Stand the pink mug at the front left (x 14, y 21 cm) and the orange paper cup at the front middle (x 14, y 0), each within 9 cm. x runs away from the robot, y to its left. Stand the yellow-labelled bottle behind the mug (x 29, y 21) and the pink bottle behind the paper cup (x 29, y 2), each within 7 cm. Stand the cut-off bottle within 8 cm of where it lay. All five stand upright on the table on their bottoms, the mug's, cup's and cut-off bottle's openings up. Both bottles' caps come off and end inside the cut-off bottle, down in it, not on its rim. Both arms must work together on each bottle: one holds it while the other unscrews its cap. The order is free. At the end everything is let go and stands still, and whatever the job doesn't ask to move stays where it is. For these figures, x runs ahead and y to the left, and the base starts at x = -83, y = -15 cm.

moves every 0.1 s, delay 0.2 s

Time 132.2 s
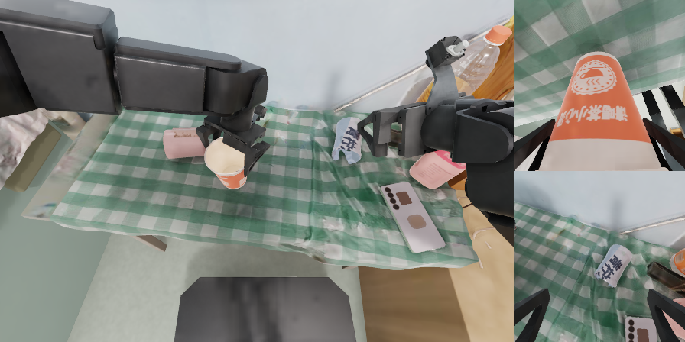C560 R554571318481567572597500526099e621572247 L483601312479591463585498447087e427523309

L499506502
L499509499e509494503
L500510498e511491503
L498506502
L499504503
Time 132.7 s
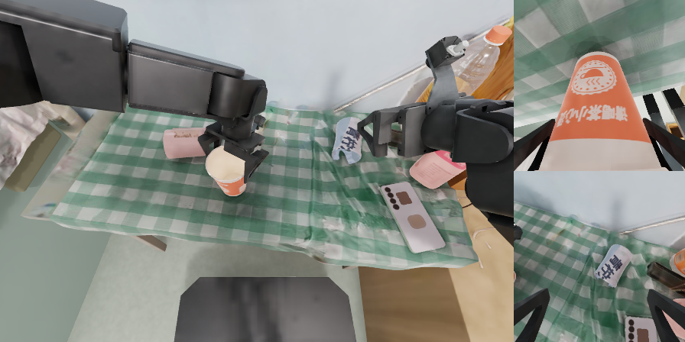C560 R554571318481567572597500526099e621572247 L482606311478589461585498448087e431521310

L498507500
L499507499e509493502
L499504498e509492502
L497500501
hold
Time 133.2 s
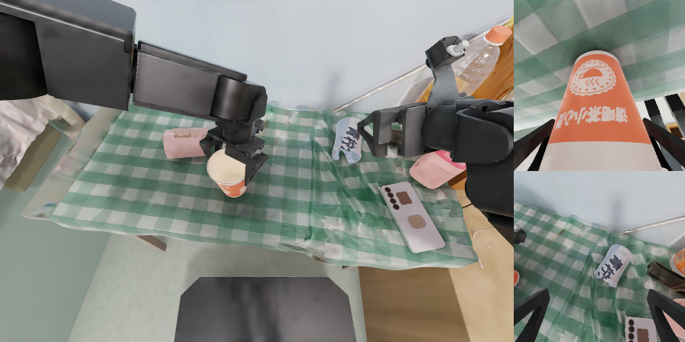C560 R554571318481567572597500526099e621572247 L482608311478589461585498448087e434519311

hold
L499501500500500500514
L499501500500500500513
L499501500500500500509
hold
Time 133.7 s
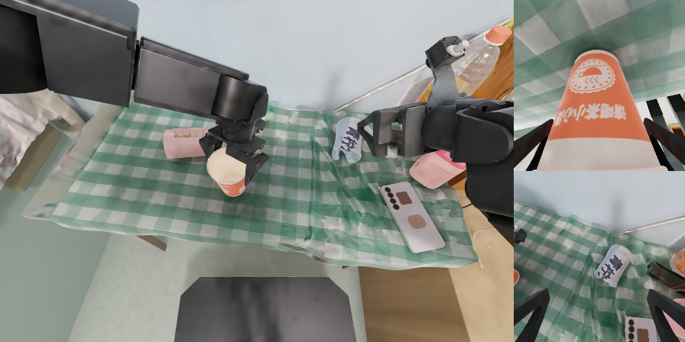C560 R554571318481567572597500526099e621572247 L482608312477589461585499448094e436518312

hold
hold
R502499502500502500493 L499492501
R503499503501503500493 L500485502
R506500506503505499500 L501473502
